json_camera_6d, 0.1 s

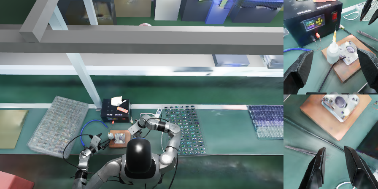R -54 249 1120, -45 53 72, -61 -77 18, 27. L -241 284 1050, 52 -44 73, 82 49 -29, 69. Camera 1186, 1 -50 -87
{"right": {"position": [-0.054, 0.249, 1.120], "rotation": [-0.648, 0.357, -0.673, -0.611, -0.771, 0.180], "gripper": 0.027}, "left": {"position": [-0.241, 0.284, 1.050], "rotation": [0.232, -0.753, -0.616, 0.824, 0.488, -0.287], "gripper": 0.069}}

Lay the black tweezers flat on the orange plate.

{"right": {"position": [-0.044, 0.261, 1.129], "rotation": [-0.546, 0.508, -0.666, -0.753, -0.646, 0.125], "gripper": 0.026}, "left": {"position": [-0.240, 0.283, 1.051], "rotation": [0.232, -0.753, -0.616, 0.824, 0.488, -0.287], "gripper": 0.071}}
